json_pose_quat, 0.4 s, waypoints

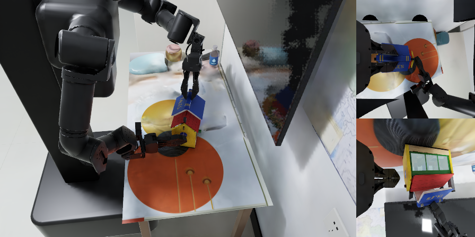R 292 -113 100, 99 11 -5, 7 -10 99, 0. L 331 27 230, -11 -38 -92, -96 28 0, 22. Camera 194 -895 1032, 7 70 -71, 100 -9 0
{"right": {"position": [0.292, -0.113, 0.100], "rotation": [0.431, 0.513, 0.514, 0.535], "gripper": 0.000}, "left": {"position": [0.331, 0.027, 0.230], "rotation": [0.160, 0.588, -0.784, 0.120], "gripper": 0.022}}

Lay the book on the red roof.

{"left": {"position": [0.329, 0.021, 0.220], "rotation": [0.167, 0.586, -0.783, 0.123], "gripper": 0.000}}
